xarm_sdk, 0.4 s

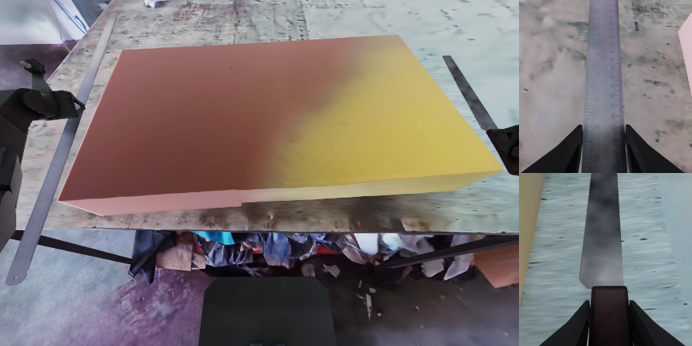R 574 -597 82, 76 -1 -65, 0 -100 1, 35. L 704 574 70, 70 9 -70, 13 -99 1, 37. Base. Camera 221 24 503, 50 1 -86, 0 -100 -1
right.set_servo_cartesian([574.0, -596.6, 81.7, 178.8, -49.2, 0.8])
right.set_gripper_position(294)
left.set_servo_cartesian([704.1, 574.0, 69.5, 179.5, -45.2, 7.9])
left.set_gripper_position(318)
base.move(0.0, 0.0, 0.0)

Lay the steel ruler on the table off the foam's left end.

right.set_servo_cartesian([566.7, -596.3, 53.8, 179.6, -48.2, 0.2])
right.set_gripper_position(130)
left.set_servo_cartesian([697.9, 571.9, 35.2, 179.5, -43.9, 8.1])
left.set_gripper_position(201)
